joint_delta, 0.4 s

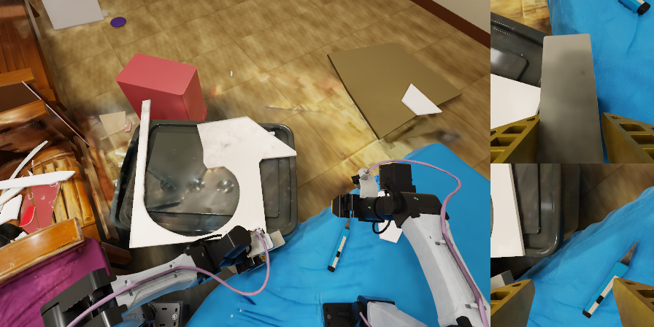R joints -5 77 61 -58 -18 1, 278 -281 166, 29 29 -91, -1 -95 -31, 66. L joints -58 89 39 3 8 7, 182 -24 75, 24 -64 -73, -93 -37 2, 47. Camera 49 7 878, 47 1 -88, 0 -100 -1

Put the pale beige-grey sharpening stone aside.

R500500500500500500501 L207488468504231233474
